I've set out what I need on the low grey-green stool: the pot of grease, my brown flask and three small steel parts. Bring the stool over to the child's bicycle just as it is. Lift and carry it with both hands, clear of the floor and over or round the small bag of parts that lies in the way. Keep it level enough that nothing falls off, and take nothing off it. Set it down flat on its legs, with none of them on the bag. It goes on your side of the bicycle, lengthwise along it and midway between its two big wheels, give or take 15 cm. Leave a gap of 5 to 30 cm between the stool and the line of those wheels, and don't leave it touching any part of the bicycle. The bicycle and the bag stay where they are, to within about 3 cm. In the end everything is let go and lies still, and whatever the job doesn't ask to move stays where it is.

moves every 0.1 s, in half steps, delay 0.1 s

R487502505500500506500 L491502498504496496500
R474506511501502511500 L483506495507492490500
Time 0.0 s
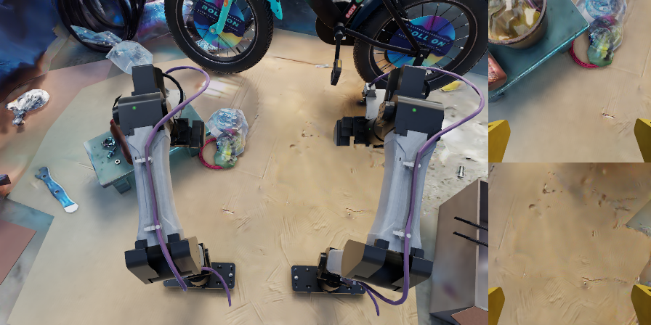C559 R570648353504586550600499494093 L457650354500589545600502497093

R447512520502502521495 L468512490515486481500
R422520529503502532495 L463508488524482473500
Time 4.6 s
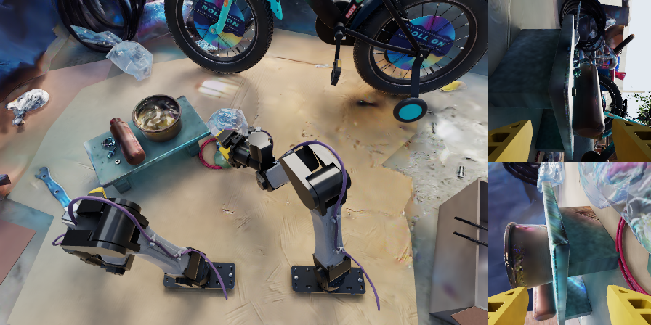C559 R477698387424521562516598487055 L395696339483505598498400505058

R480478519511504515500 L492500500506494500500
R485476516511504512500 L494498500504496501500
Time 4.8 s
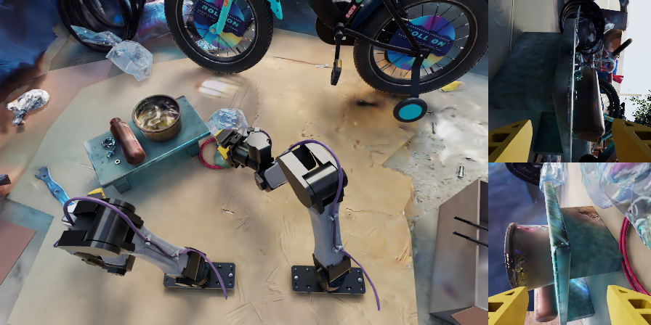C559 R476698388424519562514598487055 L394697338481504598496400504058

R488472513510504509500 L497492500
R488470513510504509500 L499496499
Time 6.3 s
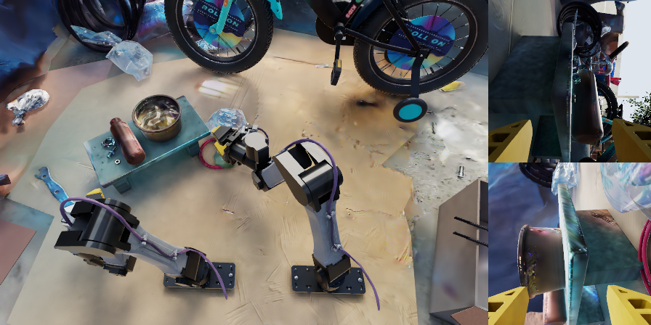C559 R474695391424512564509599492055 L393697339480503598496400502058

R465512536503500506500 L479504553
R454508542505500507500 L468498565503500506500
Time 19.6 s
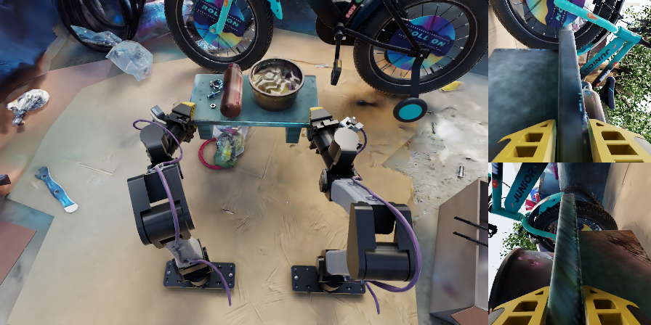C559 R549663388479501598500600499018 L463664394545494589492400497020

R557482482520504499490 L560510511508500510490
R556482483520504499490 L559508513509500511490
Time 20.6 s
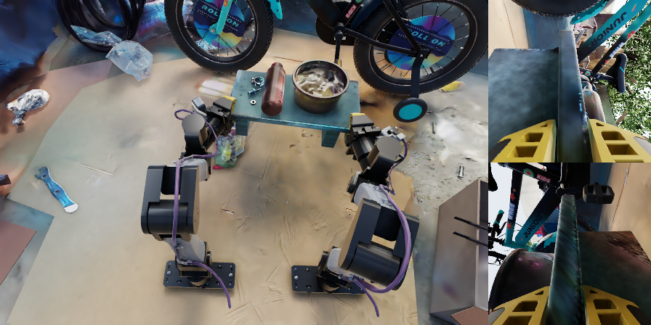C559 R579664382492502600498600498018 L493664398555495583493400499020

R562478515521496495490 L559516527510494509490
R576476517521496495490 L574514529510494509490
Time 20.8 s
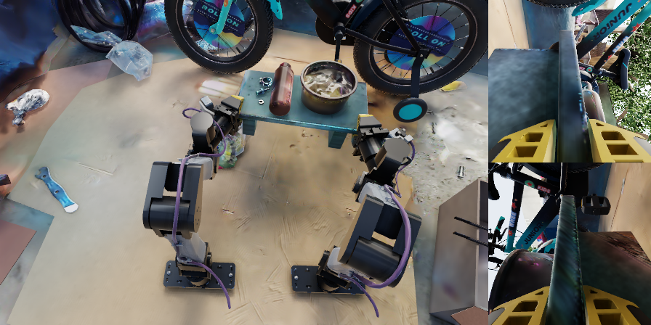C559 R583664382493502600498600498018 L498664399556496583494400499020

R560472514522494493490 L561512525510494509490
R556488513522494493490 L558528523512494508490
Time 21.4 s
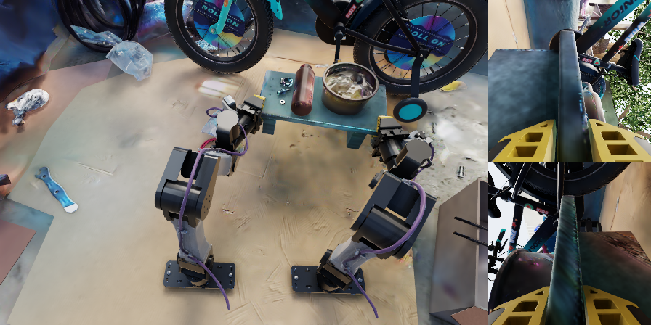C559 R600670384496503600497600497018 L515669403557497582494400501020

R523528507524492492490 L522574509515494508490
R522540509526492492490 L519586509517492508490
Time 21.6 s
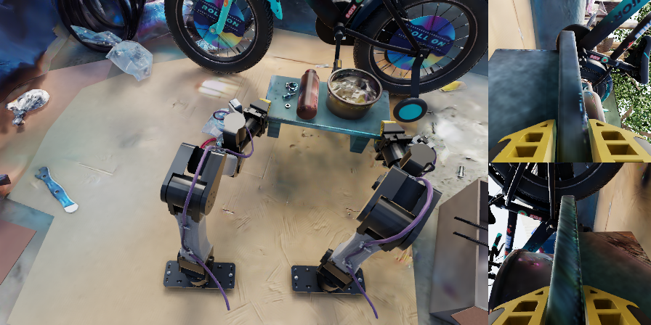C559 R603674384496503600497600497018 L518673403558498582495400501020

R514530505524492492490 L513576504515492508490
R507536498522492493490 L508582500513494509490
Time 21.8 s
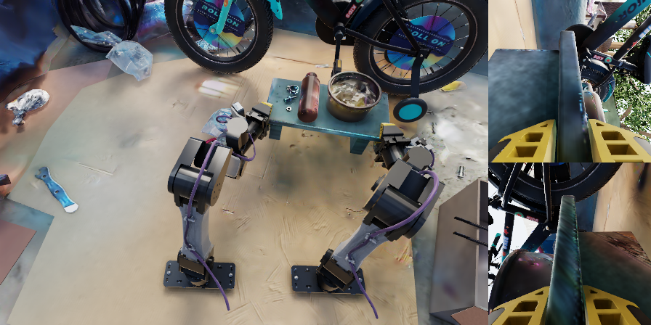C559 R605680385496503600497600497018 L520679404557498582495400501020

R501538496524492492490 L501586499515494508490
R496528496528492490490 L497574497517494508490
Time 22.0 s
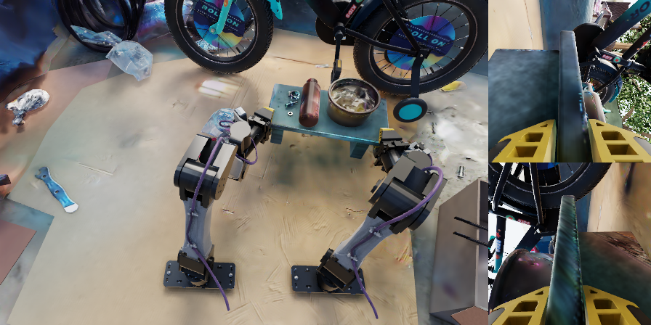C559 R606685386496504600496600495018 L521685405557499582495400502020

R493530493524492492490 L494574495517494508490
R488516489525492490490 L491560489519494506490
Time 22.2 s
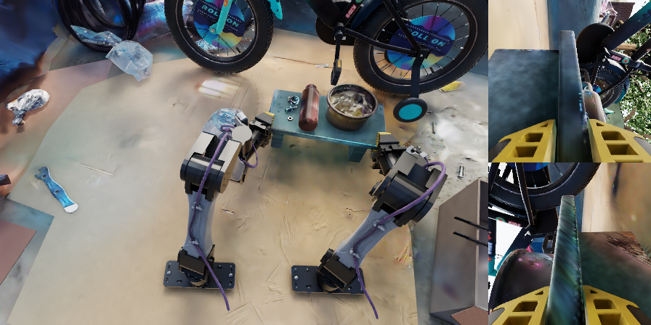C559 R607693386495508600495600492018 L522692405558502582496400506020

R488488489532492488490 L491532489526494504490
R489492488529492491490 L489528488524494506490
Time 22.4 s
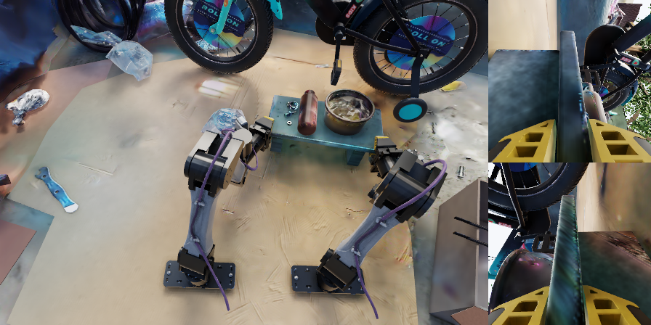C559 R607696386495509599496599491018 L522697405557504582496400507020

R488504486525492493490 L488532486520494507490
R487510485522492493490 L488538486517494508490
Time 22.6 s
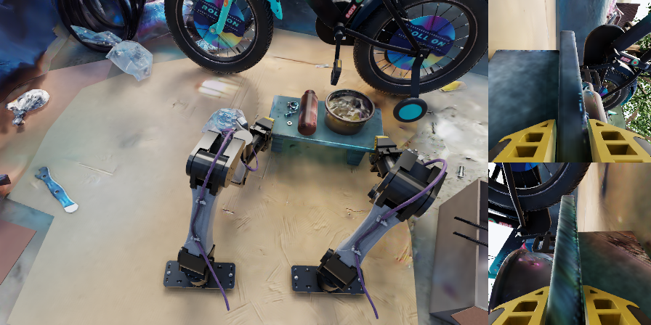C559 R607697387495508600497600492018 L522697406557503582496400506020

R485516484521494495490 L487542485515494508490
R484520482518494495490 L487546485513494509490
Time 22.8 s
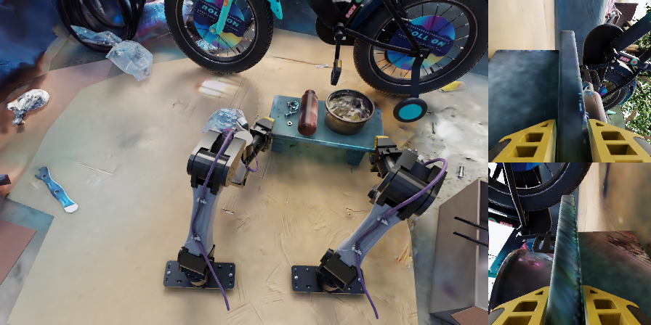C559 R607697387495507600497600493018 L522697406557502582496400505020

R484522482518494495490 L485546484510494509490
R484526482515494495490 L485550484508494510490
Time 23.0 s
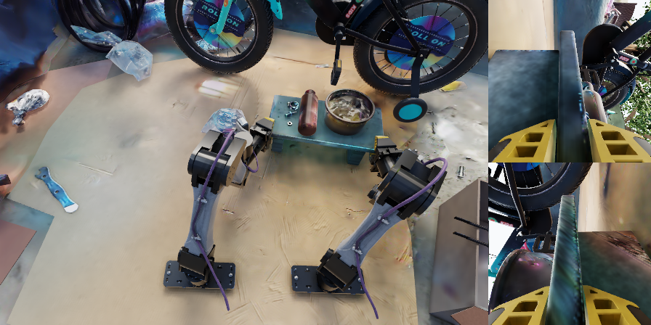C559 R607697387495507600497600493018 L523698406557501582495400504020

R484532482514494496490 L485554484506494511490
R482538481513494498490 L485560484503494511490
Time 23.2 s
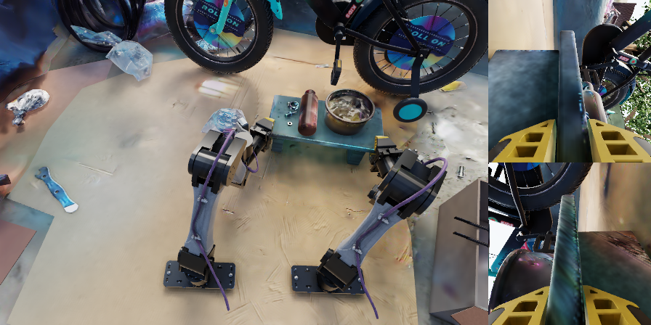C559 R607697387495506600497600494018 L523698406557501582495400504020

R482540481513494498490 L485560484502494513490
R483538480511494499490 L485560484501496511490
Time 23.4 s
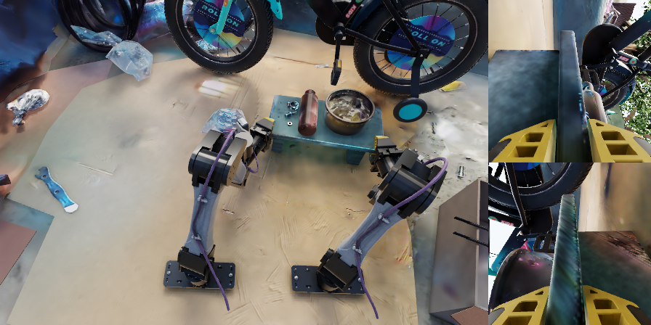C559 R607697387494506600498600494018 L523698406557500582495400504020

R483538480511496499490 L485560484501496511490
R482538481510496498490 L485560484501496511490
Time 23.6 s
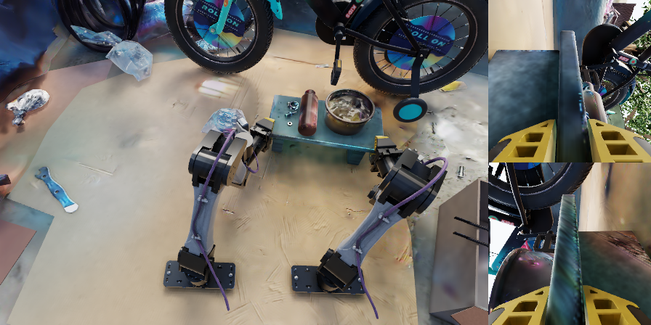C559 R607697387494505600498600495018 L523698406557500582496400504020

R483538480510496498490 L489560482501496511490
R483538480510496498490 L489560482501496511490
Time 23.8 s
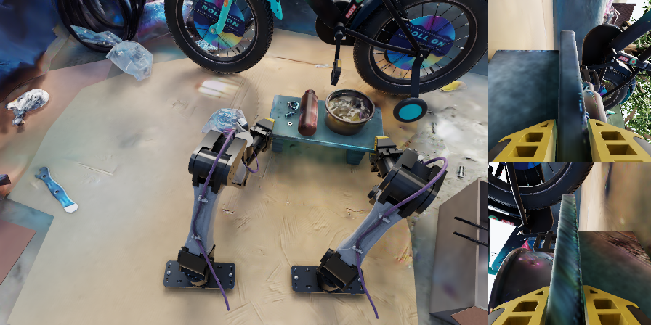C559 R607697387494505600498600495018 L523698406557500582495400503020

R482536481508496500490 L488558484501496511490
R482532481508496500490 L487554485499496510490
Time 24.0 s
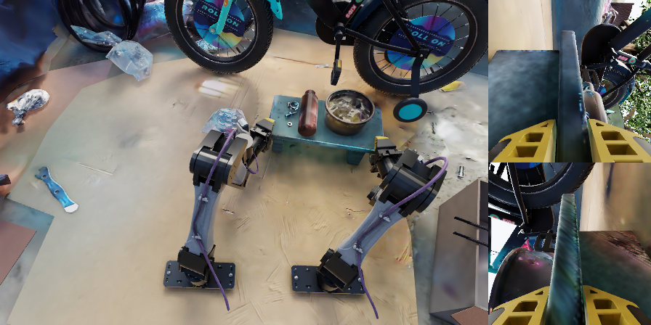C559 R607698387493503600499600496018 L523698406557499582496400502020

R484530482506498500490 L488552484496496510490
R484526485 L489548485496496510490
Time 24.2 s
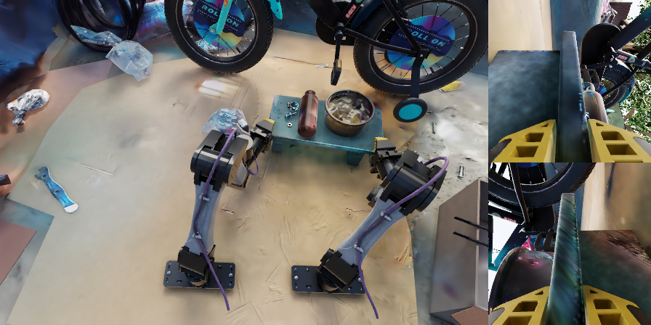C559 R607698387493502600499600498018 L523699406557498582496400501020

R485524487 L489546485495496509490
R485520489 L491542486493498507490
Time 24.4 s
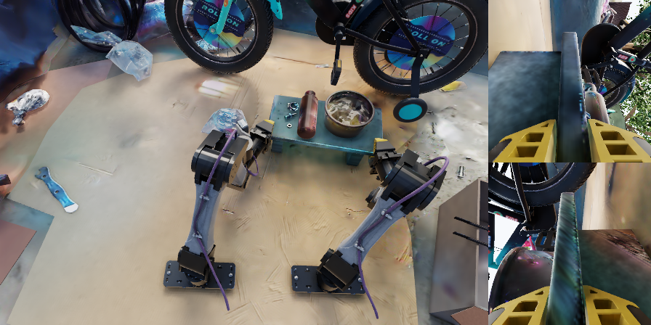C559 R607699386493500600499600500018 L522700405557498582497400500019

R487518491 L489542488493498507490
R487518491 L491540486493498507490
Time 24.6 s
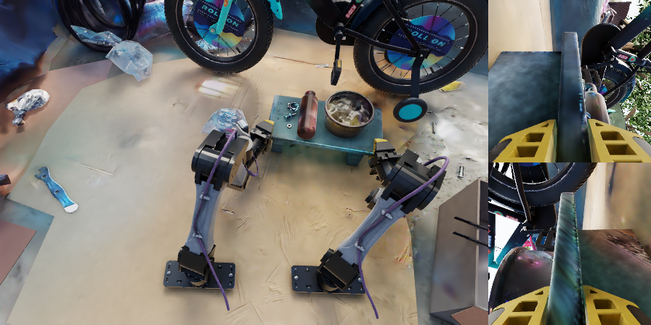C559 R607699386493500600499600500018 L522700405557498582497400499019

R487518491 L492540488492498506490
R487518491 L494540486492498506490
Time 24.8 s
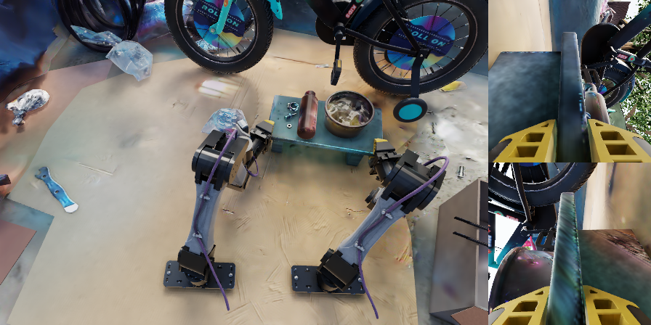C559 R607699386493500600499600500018 L522700405557497582497400499019

R487518491497500500516 L492540488492498506515
R487518491497500500516 L492540488492498506515
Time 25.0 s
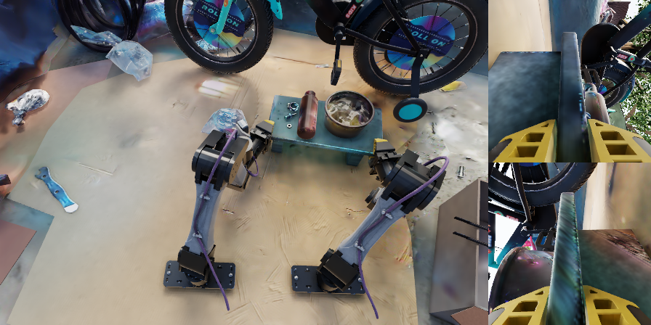C559 R607699386493500600499600500018 L522700405556497582497400499020

R488518492499500499514 L492540488492498506513
R497512497501502493500 L501544484488504508500
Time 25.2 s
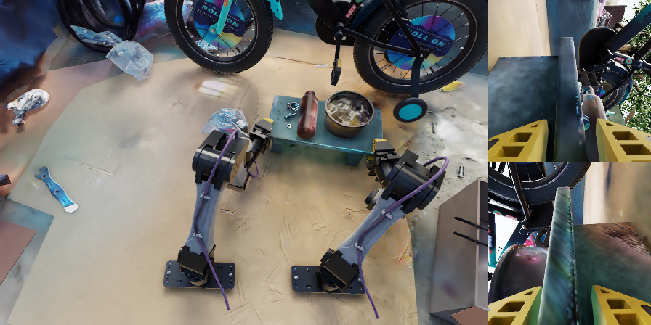C559 R606700385491501600495600499032 L521699405554495584497400496033

R501510499501504490500 L504542487486506506500
R504508498501504490500 L505534491487506505500
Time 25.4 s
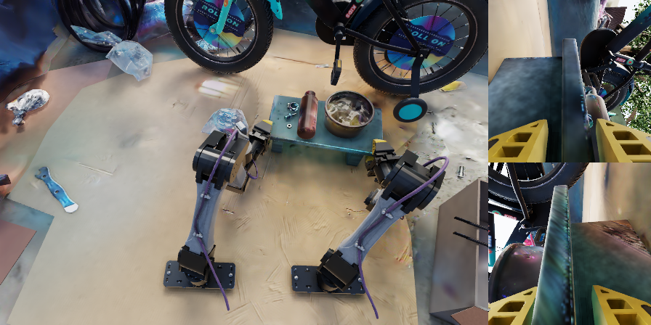C559 R605700385491501600495600499032 L520701405554497584498400497033

R502486491501504490521 L505508488489506503524
R503468484501504493521 L500490482489504503524
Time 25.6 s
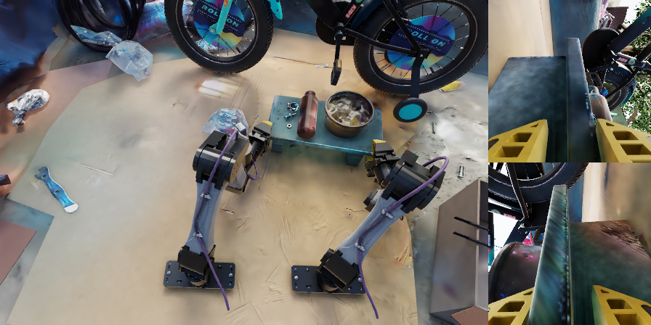C559 R605701385491501600496600499037 L520701404554497584499400498039

R502464464500502494511 L493488464487504505513
R506454449501502493500 L486476450487504505500
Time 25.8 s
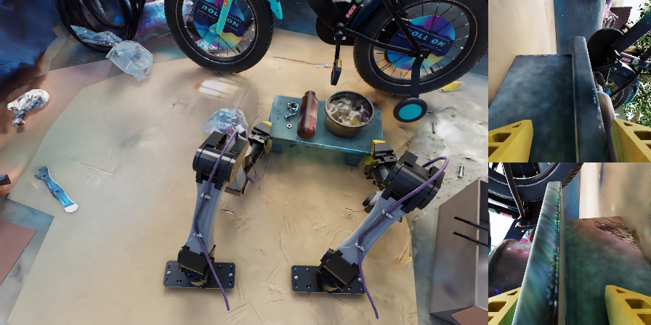C559 R604702383491502600496600497053 L520703402554499584499400500057

R511460429498502493500 L477476436486504506500
R504472418 L472486426485504508500
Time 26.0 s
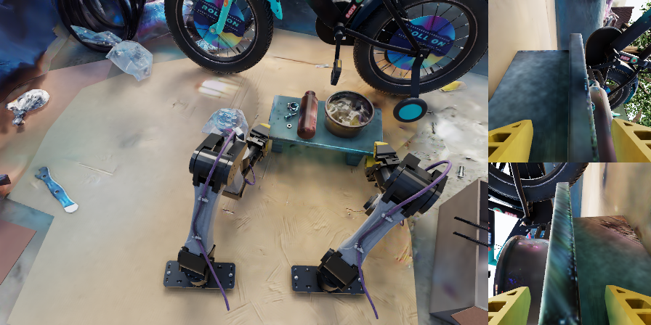C559 R605699379493502600498600498053 L518701398554501584500400501057

R499480442 L482496449486504506500
R495482446497496497500 L482500451486504506500
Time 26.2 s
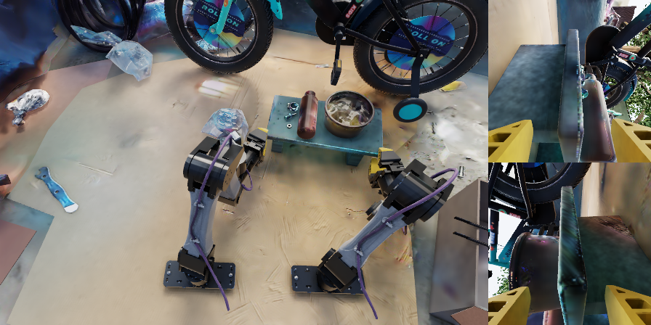C559 R606698372495503600498600497053 L515699391554503584501400503057

R493480448497494497500 L482500454486504506500
R495480455497494497500 L482500457487504505500
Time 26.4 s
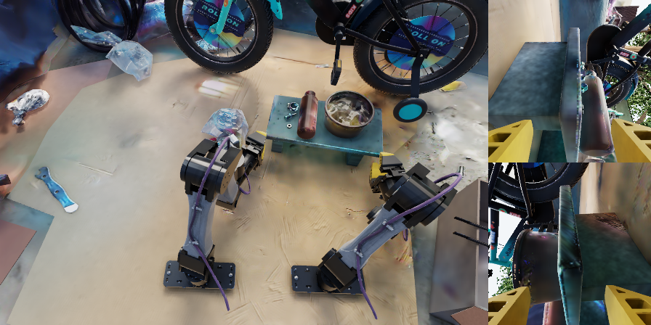C559 R605698368494504600498600496053 L514699388554505584502400505057

R499472459487496496500 L486486465486504506500
R494472465473494500500 L488482468481504509500
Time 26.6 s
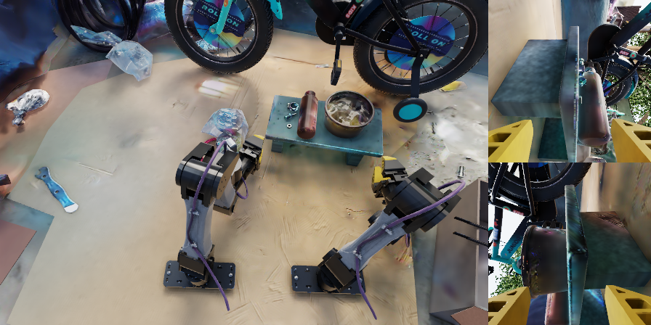C559 R606695364494503600502600497053 L512698384553506584503400505057

R491468471467496510500 L492468474476504511500
R492488476459498525500 L495470482471504514500
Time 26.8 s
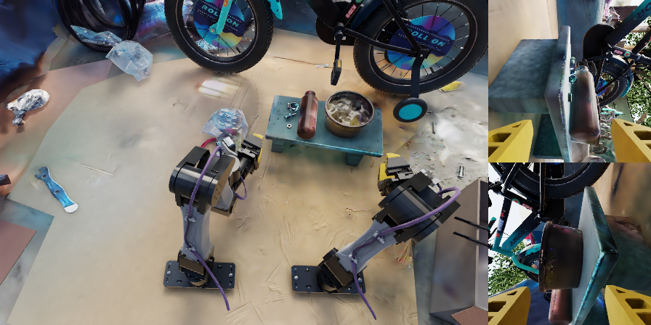C559 R606686362494501600514599500053 L511692382553504584502400503057

R492524485457498539500 L498508487467504516500
R495530487461500540500 L500544494462504515500
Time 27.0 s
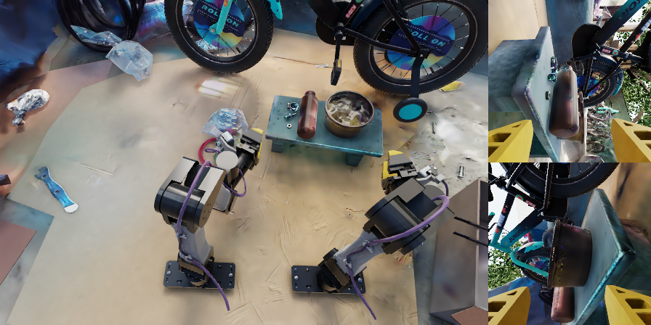C559 R605684361494504600517599497053 L511684381553502585503400501057

R497528489468500536500 L503560500465504512500
R494534489472500534500 L503550500472504510500
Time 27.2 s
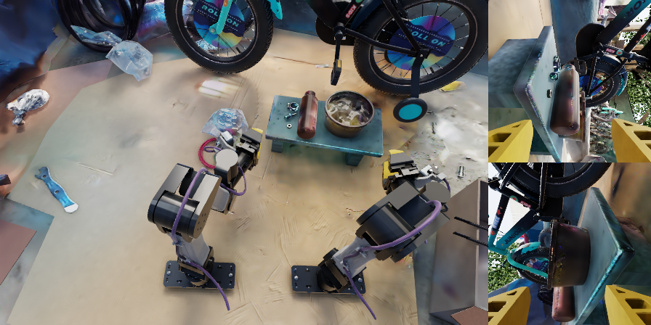C559 R605682361494507600516599494053 L510685380553507584505400505057

R495544490473500535500 L504534501478504507500
R495538490476500535500 L503530503481504507500
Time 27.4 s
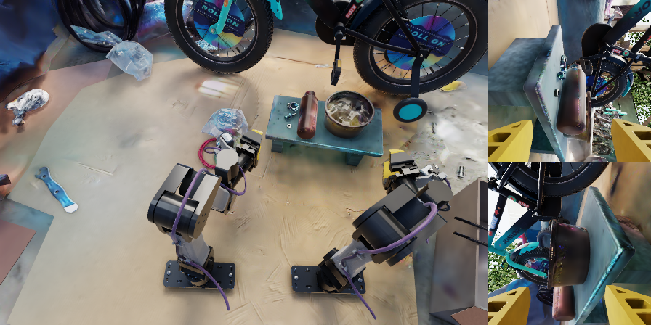C559 R605683361494509599514599492053 L510687380553510584506400507057

R497532492479500532500 L503528500481504507500
R495528493480500531500 L501528499482504505500
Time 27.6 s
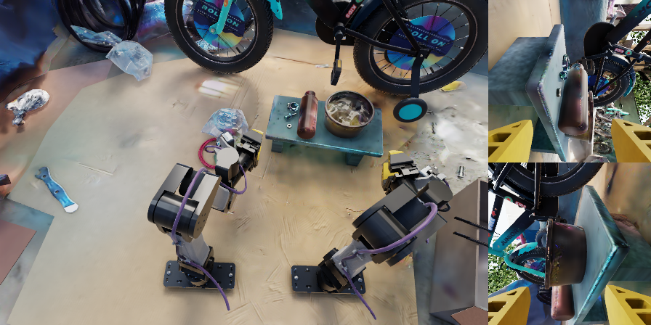C559 R605684360494510599513599490053 L511687381554511583507401509057

R493528493480500528500 L500528494485502505500
R490534493482500529500 L500526494486502504500
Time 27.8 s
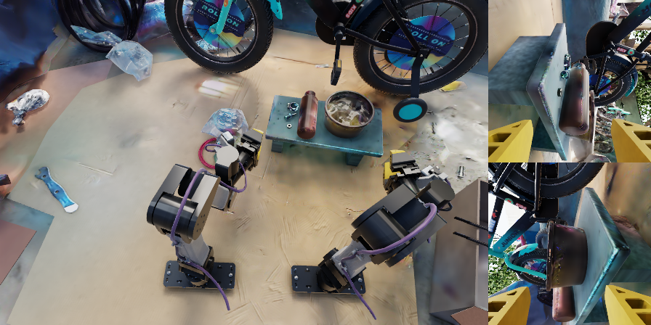C559 R606682361494510599513599490053 L511688381555513583507401511057

R488544492480500531500 L498524496489500503500
R488550492480500531500 L499516499492500503500
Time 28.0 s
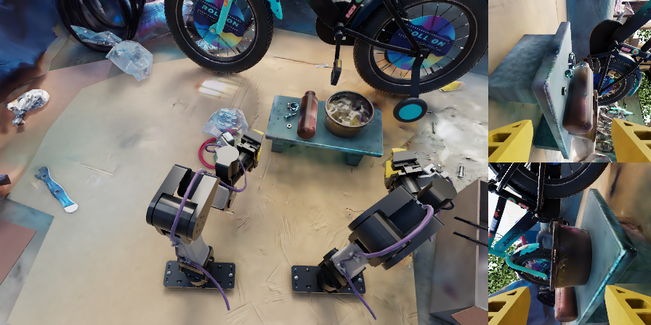C559 R606681361494510599514599490053 L511689381555515582508401513057

R490548493482500529500 L499508499
R490542493484500526500
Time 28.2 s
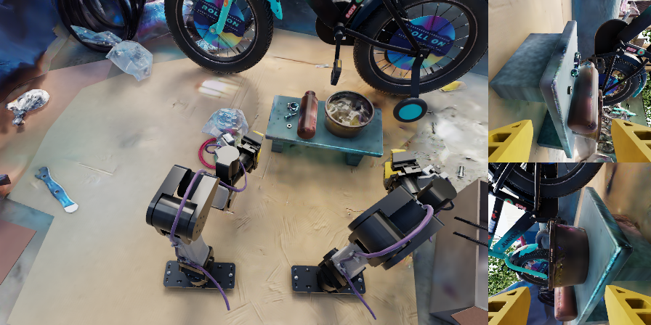C559 R606682360494512599511599489053 L511691380555518582509402516057

R491536495486500522500
R493530496488500519500
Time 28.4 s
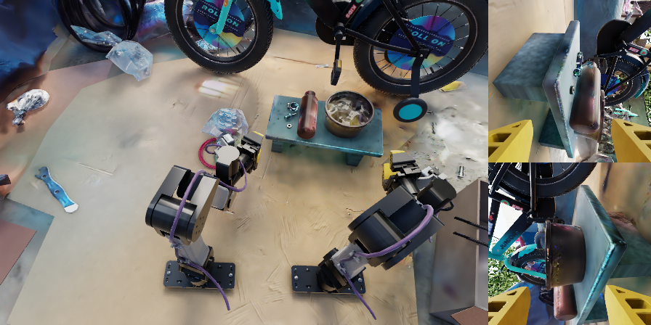C559 R606684360494514599508599487053 L511691380555519581509402517057

R494524495491500516500
R496516496493500510500
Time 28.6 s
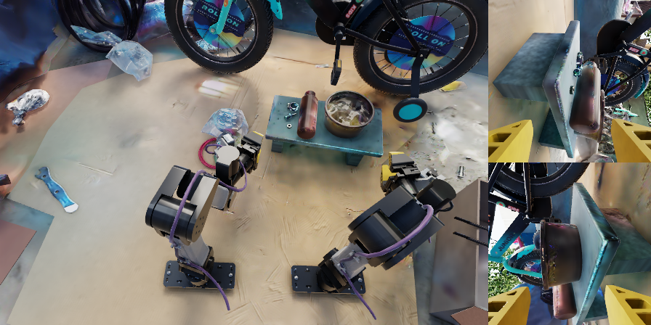C559 R605686360493516598504599484053 L511691380555519581509402517057

R497510497496500507500
R497506500
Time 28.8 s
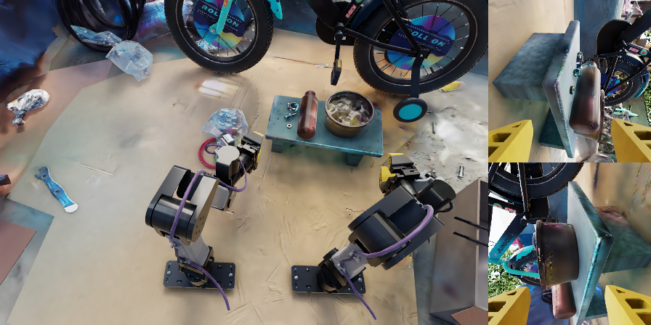C559 R605687360493518598501598482053 L511691380555519581509402517057

hold
hold
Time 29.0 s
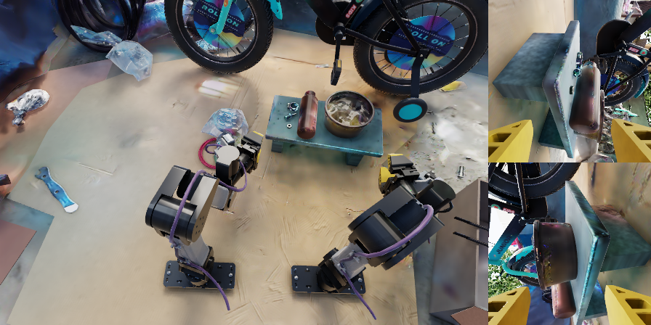C559 R605687360493518598500598482053 L511691380555519581509402517057

hold
hold
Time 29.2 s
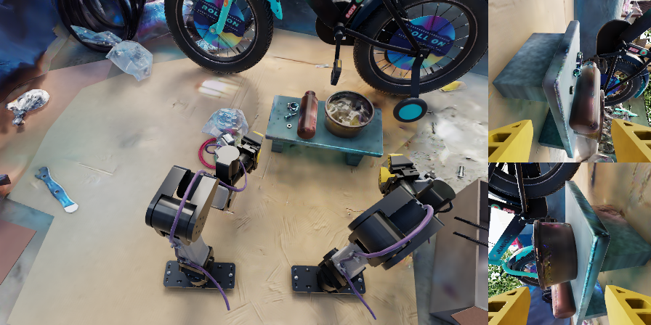C559 R605687360493518598500598482053 L511691380555519581509402517057

hold
hold
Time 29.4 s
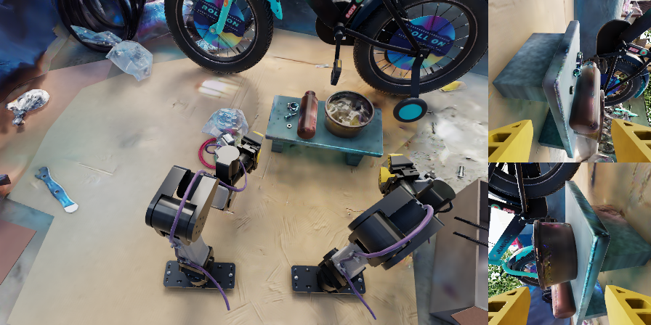C559 R605687360493518598500598482053 L511691380555519581509402517057

hold
hold
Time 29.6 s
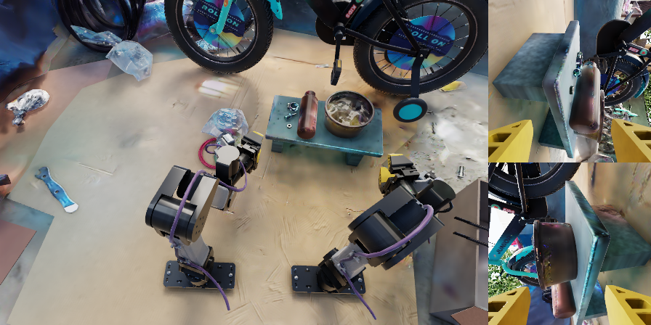C559 R605687360493518598500598482053 L511691380555519581509402517057

hold
hold
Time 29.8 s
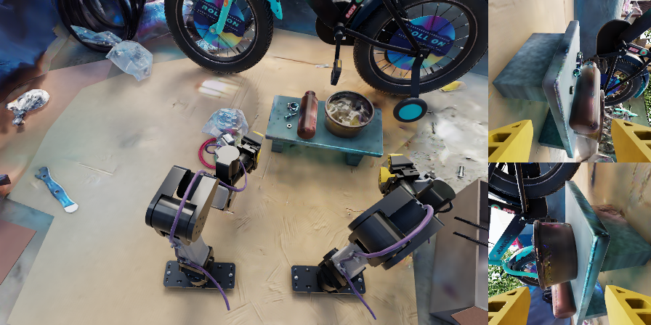C559 R605687360493518598500598482053 L511691380555519581509402517057

hold
hold
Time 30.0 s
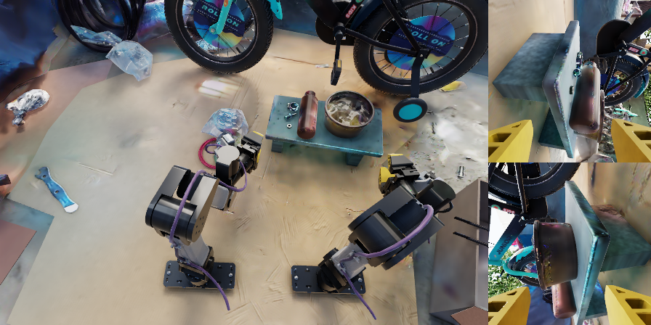C559 R605687360493518598500598482053 L511691380555519581509402517057

hold
hold
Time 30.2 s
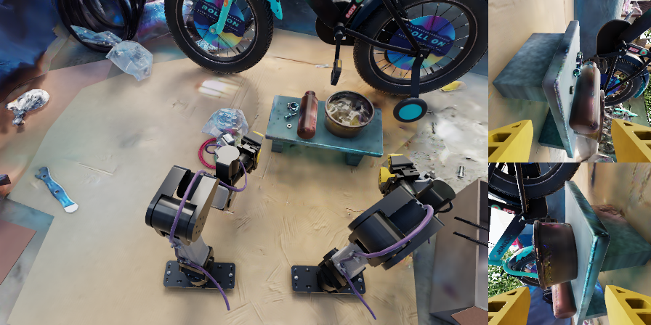C559 R605687360493518598500598482053 L511691380555519581509402517057

done
